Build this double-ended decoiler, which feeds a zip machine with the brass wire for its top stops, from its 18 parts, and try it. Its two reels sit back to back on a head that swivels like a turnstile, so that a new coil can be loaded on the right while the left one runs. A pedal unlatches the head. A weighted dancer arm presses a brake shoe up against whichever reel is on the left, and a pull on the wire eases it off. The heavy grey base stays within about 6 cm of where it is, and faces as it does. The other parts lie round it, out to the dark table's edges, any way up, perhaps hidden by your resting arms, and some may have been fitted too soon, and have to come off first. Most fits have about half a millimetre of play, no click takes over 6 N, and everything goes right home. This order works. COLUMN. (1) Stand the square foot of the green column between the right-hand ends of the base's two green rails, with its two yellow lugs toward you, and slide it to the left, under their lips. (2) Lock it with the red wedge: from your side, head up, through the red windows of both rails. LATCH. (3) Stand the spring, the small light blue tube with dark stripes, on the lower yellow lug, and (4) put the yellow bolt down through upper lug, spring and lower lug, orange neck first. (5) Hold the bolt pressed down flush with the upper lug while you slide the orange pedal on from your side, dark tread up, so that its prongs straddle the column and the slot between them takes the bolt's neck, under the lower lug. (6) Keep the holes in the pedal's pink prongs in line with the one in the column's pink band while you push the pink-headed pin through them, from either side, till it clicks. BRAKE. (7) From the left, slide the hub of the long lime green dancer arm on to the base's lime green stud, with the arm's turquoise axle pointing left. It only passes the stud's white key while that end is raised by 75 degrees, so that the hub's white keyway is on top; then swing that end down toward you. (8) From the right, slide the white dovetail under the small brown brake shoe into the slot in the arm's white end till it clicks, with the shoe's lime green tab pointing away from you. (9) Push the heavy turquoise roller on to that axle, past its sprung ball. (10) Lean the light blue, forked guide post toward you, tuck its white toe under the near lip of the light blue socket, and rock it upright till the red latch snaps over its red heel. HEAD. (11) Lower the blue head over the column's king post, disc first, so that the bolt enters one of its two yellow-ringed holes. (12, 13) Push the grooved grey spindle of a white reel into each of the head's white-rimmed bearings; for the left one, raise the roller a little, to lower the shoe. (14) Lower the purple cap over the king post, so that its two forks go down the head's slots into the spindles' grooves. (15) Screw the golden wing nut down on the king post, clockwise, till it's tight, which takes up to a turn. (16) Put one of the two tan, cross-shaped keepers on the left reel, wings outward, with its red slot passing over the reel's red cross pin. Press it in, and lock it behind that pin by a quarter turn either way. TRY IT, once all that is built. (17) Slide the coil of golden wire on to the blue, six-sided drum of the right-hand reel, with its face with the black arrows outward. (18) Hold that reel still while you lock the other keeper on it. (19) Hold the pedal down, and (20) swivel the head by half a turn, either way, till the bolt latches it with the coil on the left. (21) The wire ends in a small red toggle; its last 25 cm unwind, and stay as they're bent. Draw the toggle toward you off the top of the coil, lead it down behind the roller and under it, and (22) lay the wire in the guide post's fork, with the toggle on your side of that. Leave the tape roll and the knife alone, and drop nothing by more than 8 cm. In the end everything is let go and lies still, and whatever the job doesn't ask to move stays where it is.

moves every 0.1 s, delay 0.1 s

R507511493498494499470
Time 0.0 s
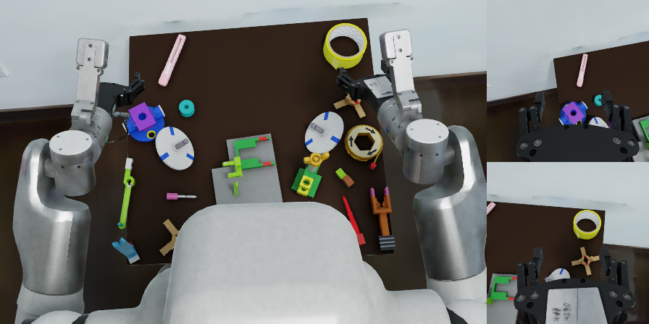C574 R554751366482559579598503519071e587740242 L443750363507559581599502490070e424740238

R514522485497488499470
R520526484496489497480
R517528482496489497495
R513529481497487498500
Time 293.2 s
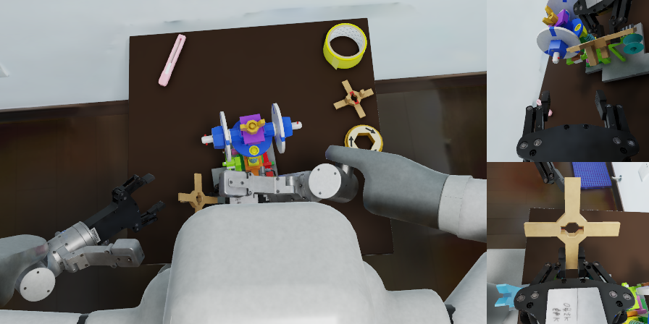C574 R483784314414552502499494600014e605714287 L459775315574528562526573437056e379689251

R513490506492506515490 L517503493515499493500
R514494506492506515490 L517502494515498494500
R509500504495504508490 L517502494516497494500e516535500
R504503501 L517502493516498493500e518537498
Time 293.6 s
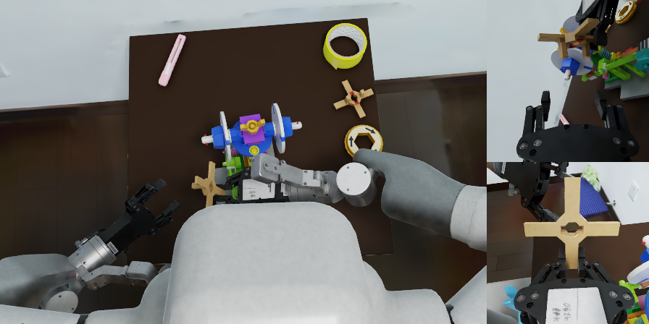C574 R488780316406533505508507599014e609714281 L467775313574502568535585460056e384703254

L514501495514497493500
L512501497512497495500
L511501498510498496500
L506501499506499498500
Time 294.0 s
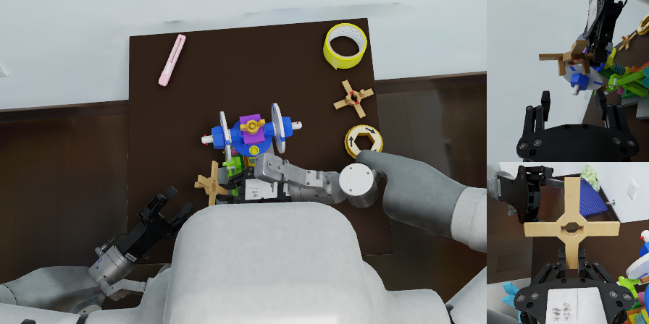C574 R488780316406532505508507599014e609715281 L471775311571485569542588476056e390714254

L505500500505499498500e508512489
L505499500506498497500e510515486
L505499500507497497500
L507499499507497497500
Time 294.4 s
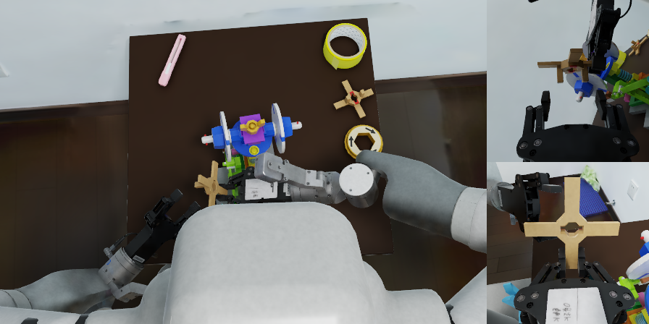C574 R488780316405532505508507599014e609715281 L474775311569477568545588485056e395719252

L506500500506498497500
L504500500503499499500e507509491
L499500502
hold
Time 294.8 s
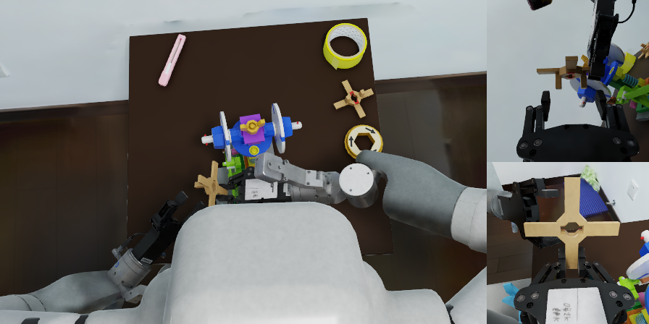C574 R488779316405532505508507599014e609715281 L476775310567471568547588491056e398724250

hold
hold
L505497506
L509496510500500499500
L509495510
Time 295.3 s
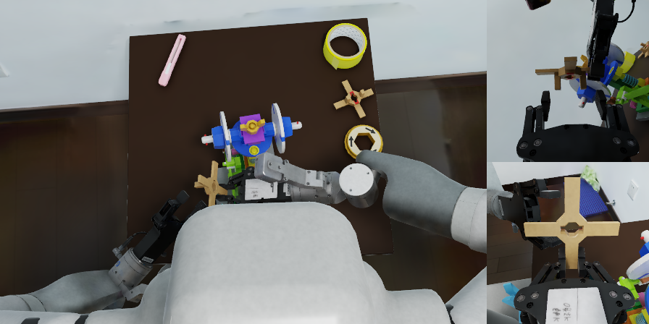C574 R488779316405532505508507599014e609715281 L477775311567471568547588491056e399724249

L509495508e504504493
L508495508e503504490
L505496507
L505497505
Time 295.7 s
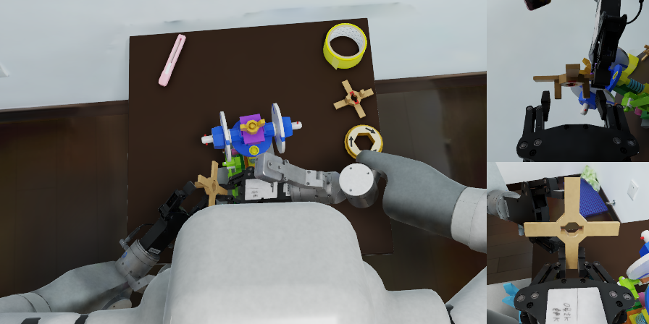C574 R488779316405532505508507599014e609715281 L480773315567470568547588491056e400725248

L504498503
L504497504
L505497506e504504491
L506497506e505505490
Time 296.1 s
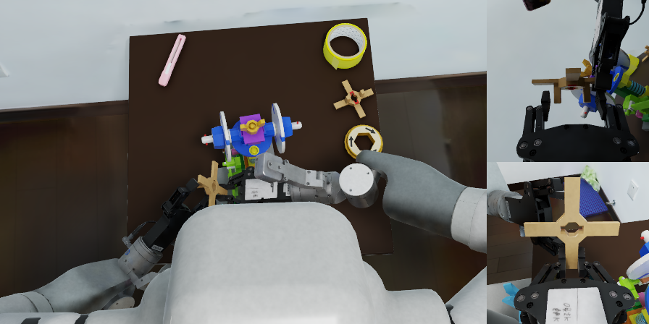C574 R488779316405532505508507599014e609715281 L481772316568471568547588491056e400726248

L502498503499499499474
L501499500499500499474
L500499500500500499483
L500500500500500499487
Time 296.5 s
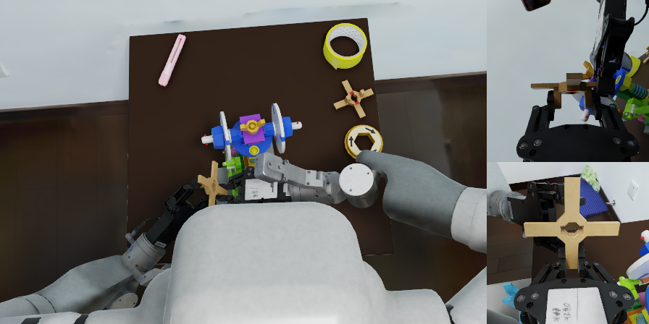C574 R488779316405532505508507599014e609715281 L482772317567470568548587491044e401727246

L500500500500500499487
L500499500500500500487
hold
hold
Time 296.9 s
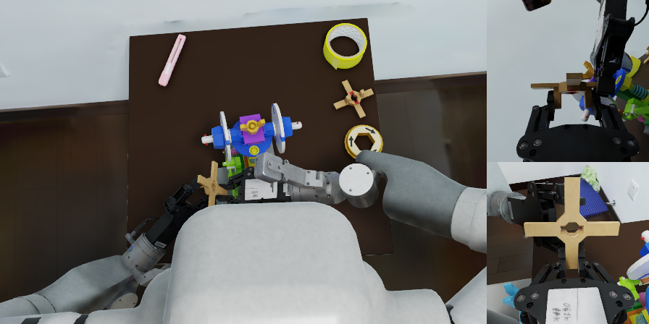C574 R488779316405532505508507599014e609715281 L482772317567470568548587491043e401727246

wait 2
R500501500500500500514
R500501500500500500511
R500501500500500500509
hold
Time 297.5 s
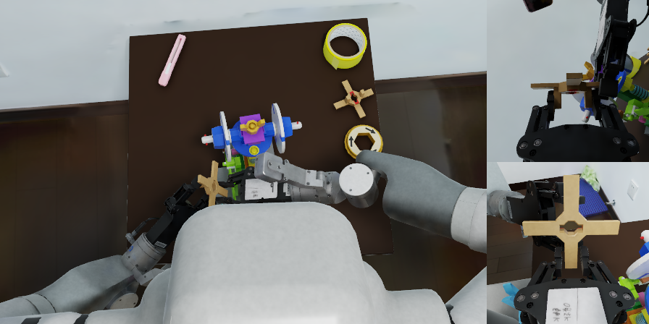C574 R488780316405532505508507599024e609715281 L483771317567470568548587491043e401726246

hold
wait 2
R509497499
R515494499
R517495500
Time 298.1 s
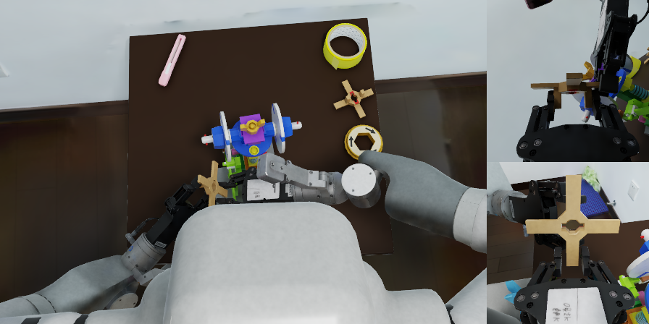C574 R490779316405532505507507599024e610714280 L482771317567470568548587491043e401726246

R509495501
R508496502
R508495501
R509495502
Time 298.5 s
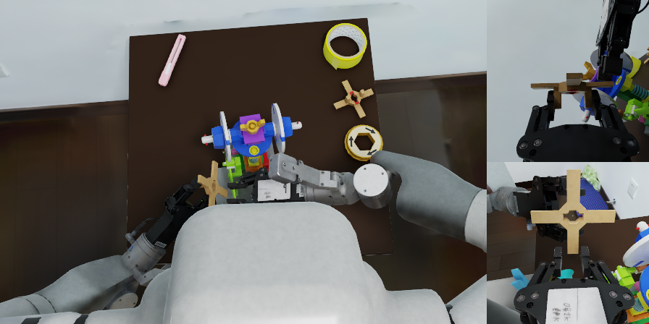C574 R494778315405532505507508599024e613712279 L482771317567470568548587491043e401726246

R507495501
R507495502
R507496502
R506496502
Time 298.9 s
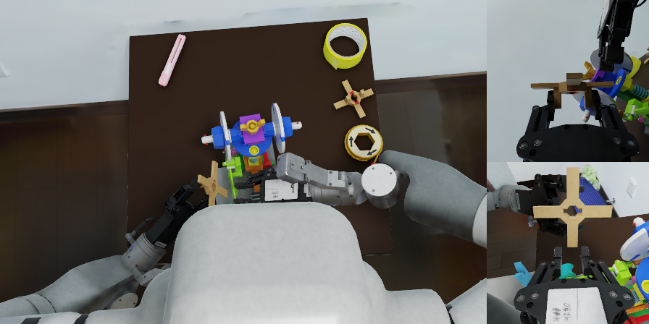C574 R497777315405532505507508599024e615710277 L482771317567470568548587491043e401726246

R503497502
R501497502
R500497502
R500497502
R500498502
R501498502
R501499502
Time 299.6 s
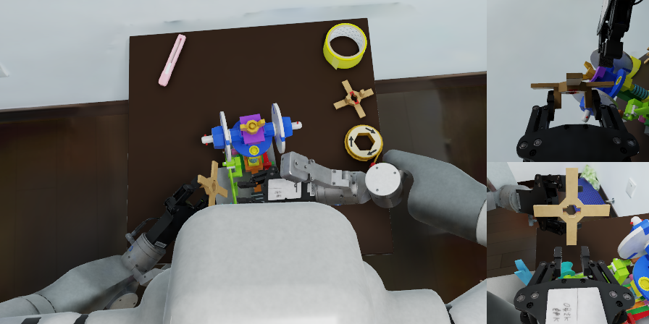C574 R498776315405532505508507599024e615709277 L482771317567470568548587491043e401726246

R500499501
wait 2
R514500505 L494504501501498505490
R528501510 L488508502502495510490
R534503514 L487507502501495510490
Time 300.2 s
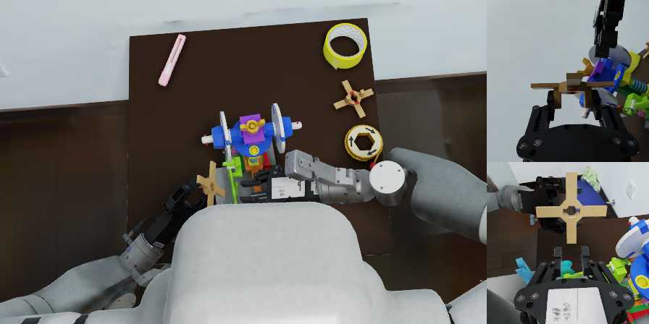C574 R502776316405531504507508599024e616708277 L481773318567473569543590493043e400726245

R534503512 L490505511501496510490
R535502512 L491503521502495511490
R534503513 L491501525502495510490e497497498
R533503513 L493502525502496510490e499499499
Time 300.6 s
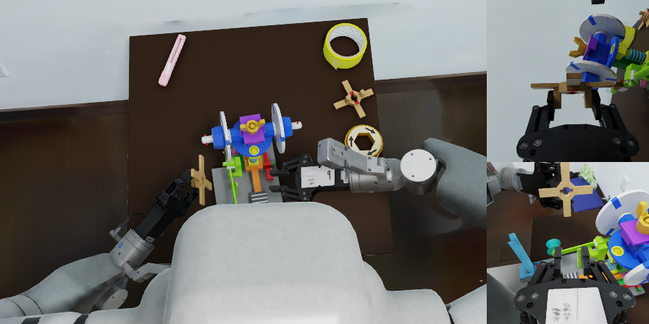C574 R515776321405531504507507599024e619704275 L476776323566484574528596496043e397723244

R535503513 L493504526503496511490
R534503513 L495504524503496510490
R534502513 L495504525502496510490
R534502513 L496506525502496511490
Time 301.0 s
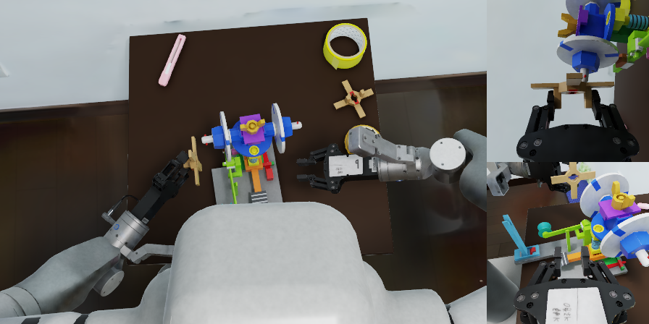C574 R530776327405531504507508599024e621702274 L472780334562494578510600499043e397723245

R534503513 L497505525503497511490
R534503512 L503503519502498507490
R534502512 L508502514501498504490
R531502512 L510502510501499503490
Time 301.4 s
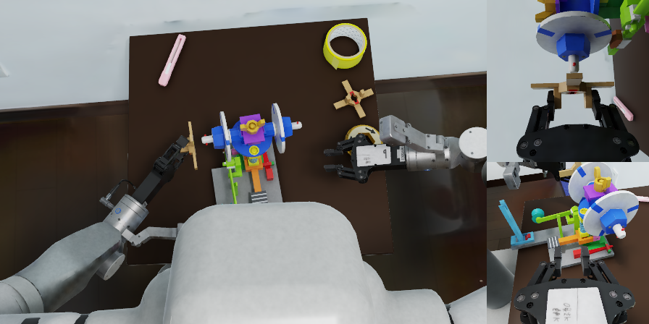C574 R541777331405531504507507599024e621701274 L472782341560500580498600501043e397723248

R519502508 L507500506
R514502506 L503500503
R515501505 L502500501
R516501507 L502499500
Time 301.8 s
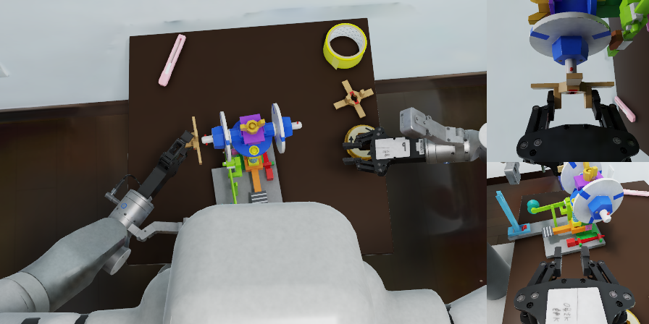C574 R550777334405532505507507599024e620702275 L473783344559501581496600502043e399724249

R512501506 L503499500
R509501504 L503499500
R508501503e499497506 L502499499
R507501503e499496507
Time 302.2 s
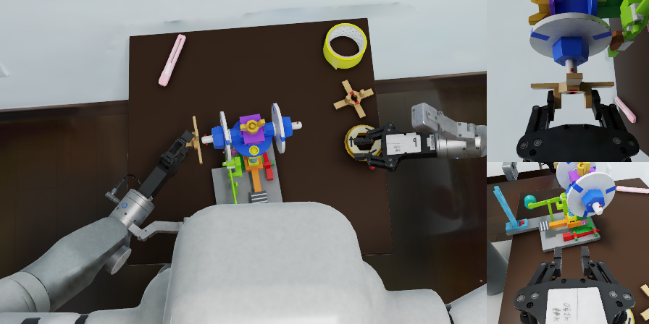C574 R554777337405532505508507599024e620702276 L473783344559501581496600502043e399724249

R507502501
R507501501
R506501502
R503501501
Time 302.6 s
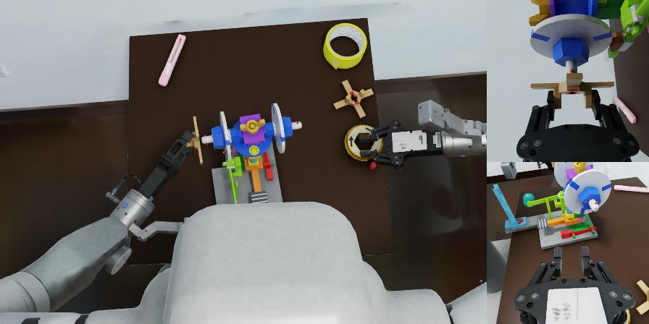C574 R557777338405532505508507599024e619701278 L474783344559501581496600502043e399724249

hold
hold
hold
L502500500501499501490
L503500499502499501490
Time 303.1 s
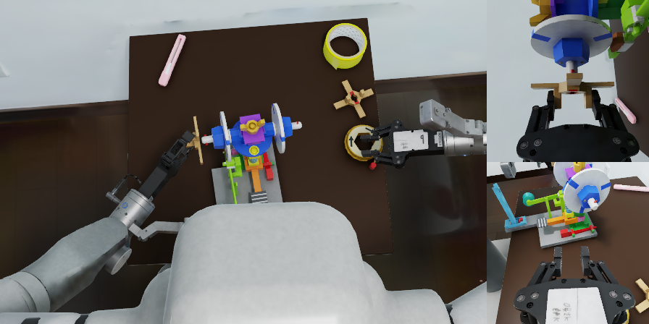C574 R558777338405532505508507599024e619701278 L474783344559501581496600502044e399724249

L505500498
L505501499
L505501501
L505501501
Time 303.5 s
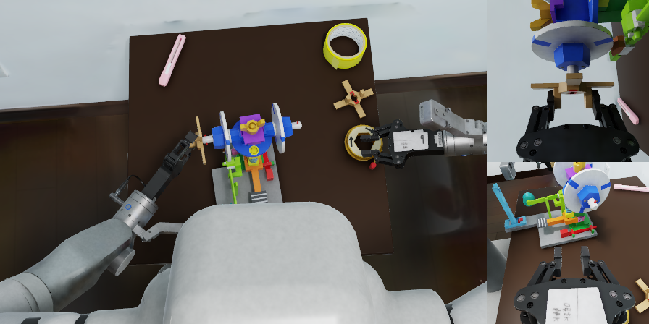C574 R558777338405532505508507599024e619701278 L475783343559500581495600504044e400725249

L505501501
L505501501
L505500501
L505500502
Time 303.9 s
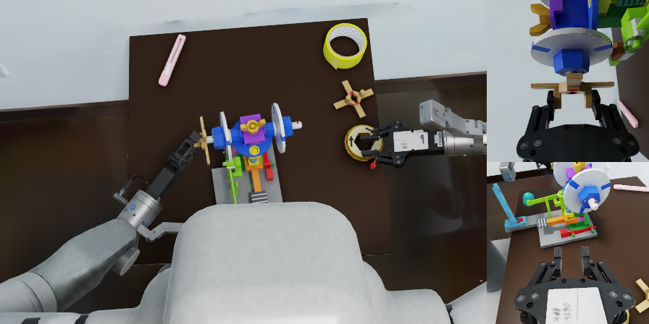C574 R558777338405532505508507599024e619701278 L477783343559500581495600504044e401726249

L506500502
L506500501
L505500501
L505500502
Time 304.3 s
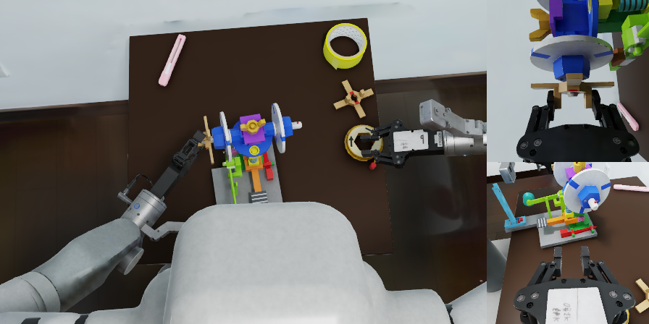C574 R558777338405532505508507599024e619701278 L479783344559500581495600504044e401727249

L505500502
L505500501
L504500501
L503500500
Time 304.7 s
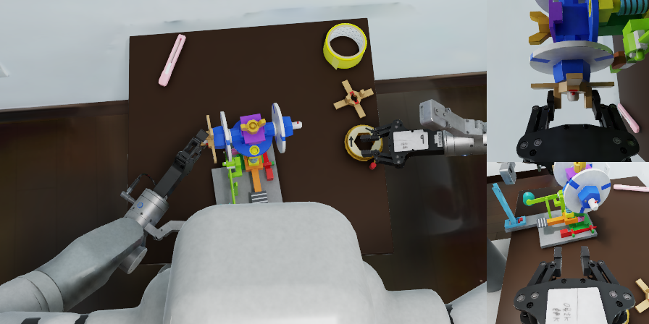C574 R558777338405532505508507599024e619701278 L480783344558500581495600504044e402727250

L502500500
L502500500
L502500500
L502500500
L502500500
L502500500
L502500500
L503500500500501499490
L503501500501501498490
L503501500493501497490
L503501500484501497490
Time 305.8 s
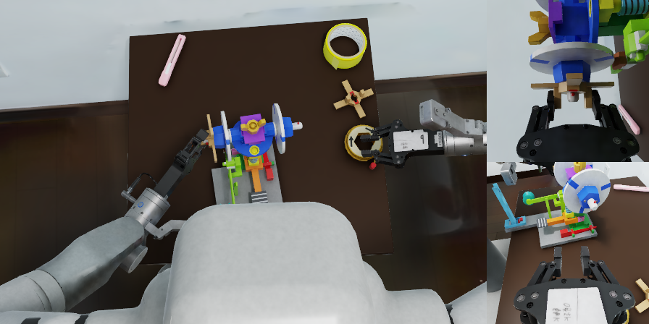C574 R558777338405532505508507599024e619701278 L480783345558500581497600502044e402727250

L503499498482501497490
L504499497482501497490
L504499497482501497490
L504499497482501497490
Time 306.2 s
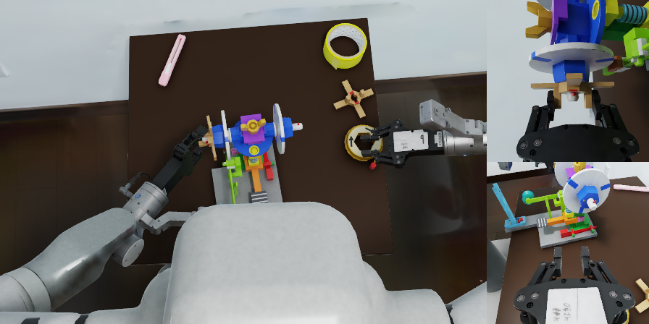C574 R558777338405532505508507599024e619701278 L480784345559518579502597477044e397722249

L503499497482500497490
L503498497482501498490
L503498498482501498490
L502498498482501497490
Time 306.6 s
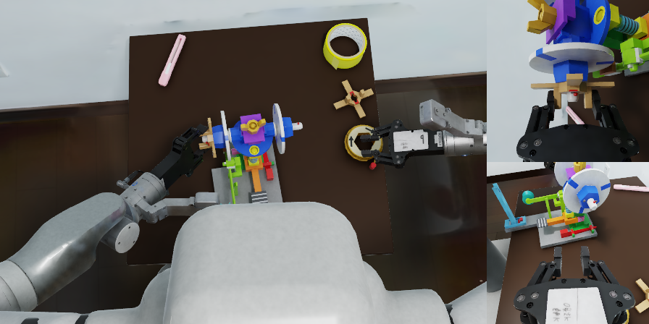C574 R558777338405532505508507599024e619701278 L480784345559536572506587451044e393718250

L502498498482500497490
L502498498483500497490
L502498499483501497490
L501498499482501497490
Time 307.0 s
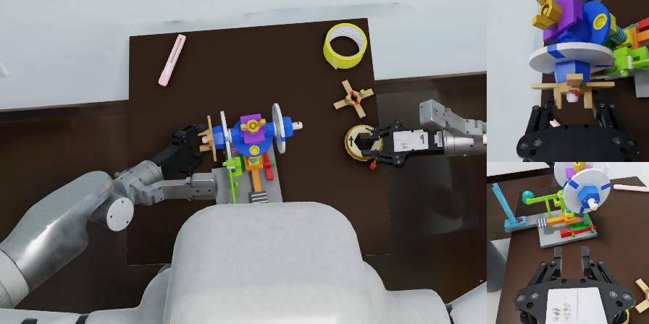C574 R558777338405532505508507599024e619701278 L481785344561551560510571430044e391715252

L501498499483500498490
L501498500483500498490
L502498501482500497490
L502499501483500497490
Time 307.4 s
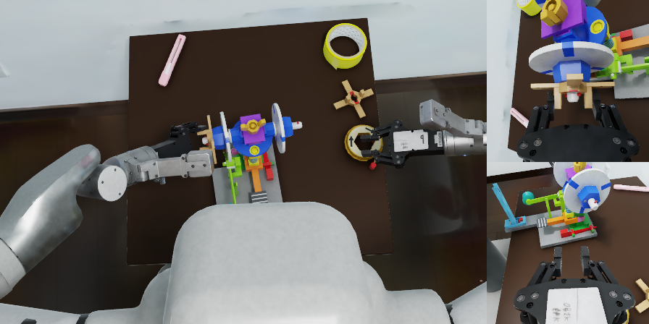C574 R558777338405532505508507599024e619701278 L481785343564564543513546412044e391714257

L502498501483500497490
L502498501482500497490
L502498501482500498490
L502499501483499498490
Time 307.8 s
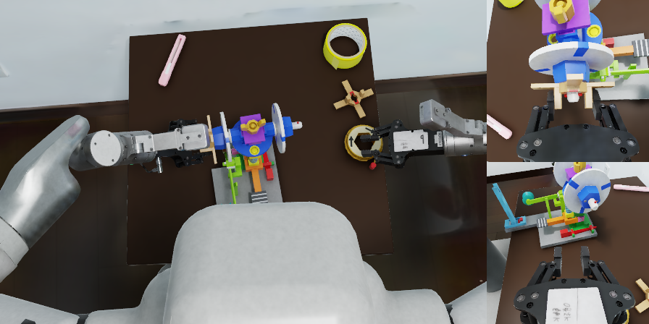C574 R558777338405532505508507599024e619701278 L481785343566570527515524404044e393715263

L502498501483499497490
L502498501482500497490
L502499502490500498490
L502499502
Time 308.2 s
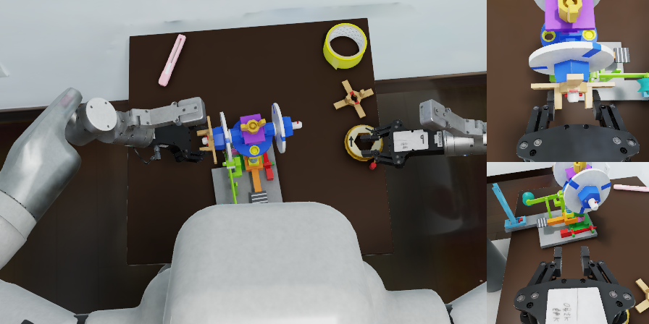C574 R558777338405532505508507599024e619701278 L481785343569572510516500401044e397716269

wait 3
L501499500
L500499501
L500499500500500499514
L500499500500500499509
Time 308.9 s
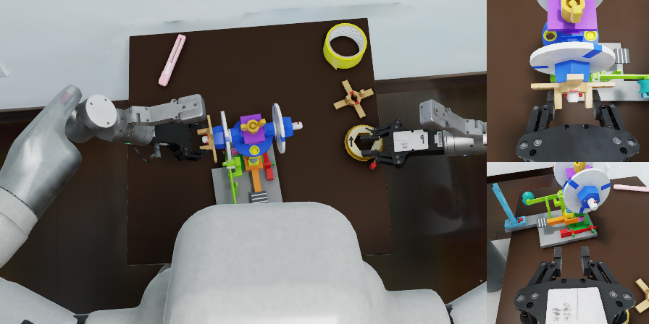C574 R558777338405532505508507599024e619701278 L481785343569571510516499401046e397716270

L500500500499500500506
hold
hold
hold
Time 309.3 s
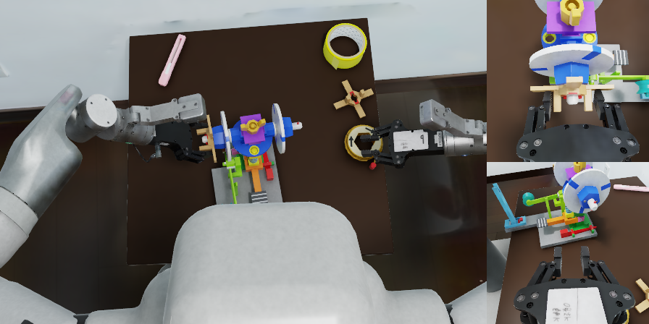C574 R558777338405532505508507599024e619701278 L481785343570571509515498401052e397716270

L489490499
L480480498
L483483487501499499500
L492492472502500498500
L497499471
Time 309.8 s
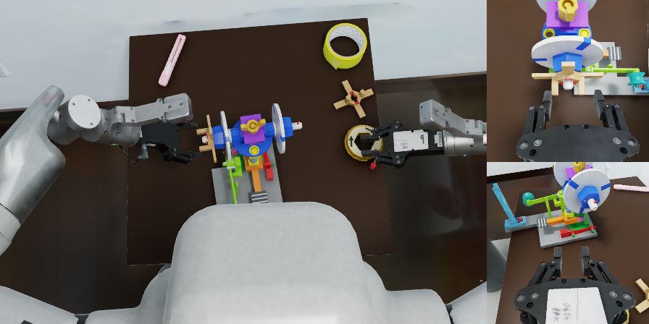C574 R558777338405532505508507599024e619701278 L476779337571570510516499401052e392712264

L501499472500501498461
L507498469501500497461
L508500463500500498473
L506500474500501498492
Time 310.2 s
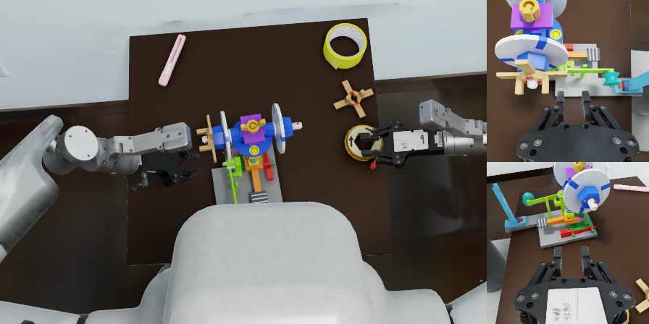C574 R558777338405532505508507599024e619701278 L478779325573568511515499401015e388709257

L505509478
L505518475500500498500
L507523468499501497500
L504516479
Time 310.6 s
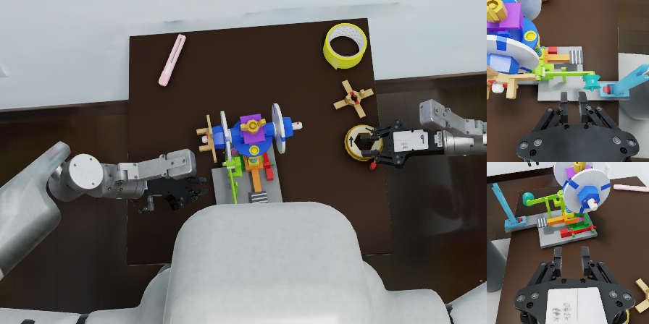C574 R558777338405532505508507599024e619701278 L481784316575565511514500401014e387709252

L502520487500500499500
L502526493501500498500
L502528489
L501522493499500499500
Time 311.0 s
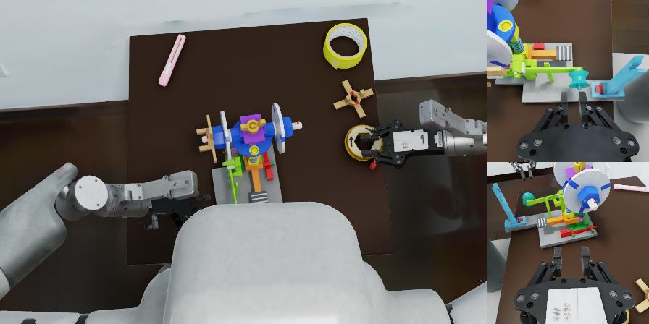C574 R558777338405532505508507599024e619701278 L482791312577563511514500401014e388711250

L501517494
L503514496500500499500
L505511498
L505509498
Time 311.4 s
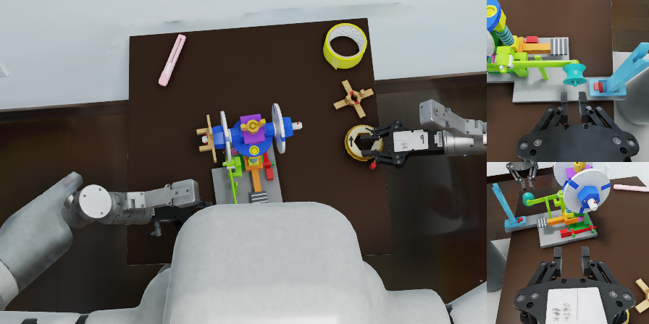C574 R558777338405532505508507599024e619701278 L483798311577562511514500401014e390714250

L504508498e506508497
L503507499500500499500e506508496
L504506500
L503507500
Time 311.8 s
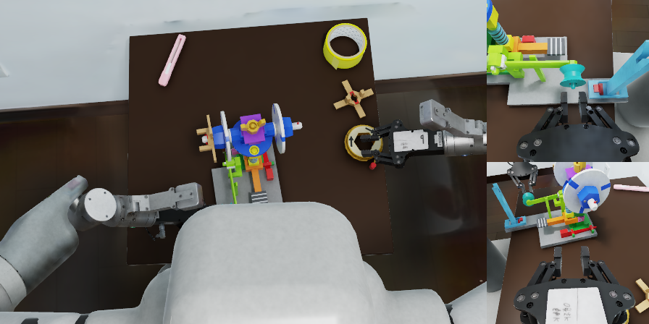C574 R558777338405532505508507599024e619701278 L485801310578562511514500401014e392717250

L502505500
L501503499
hold
hold
